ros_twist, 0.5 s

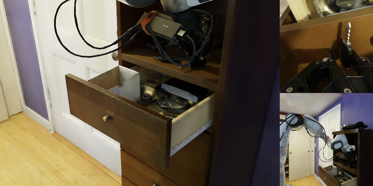R 647 -132 246, 43 -7 -90, 15 99 0, 30. Camera 28 -562 512, 61 65 -45, 73 -69 0

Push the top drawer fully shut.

twist: {linear: {x: -0.081, y: -0.002, z: 0.073}, angular: {x: 0.00, y: 0.00, z: 0.00}}
gripper: {position: 0.030}
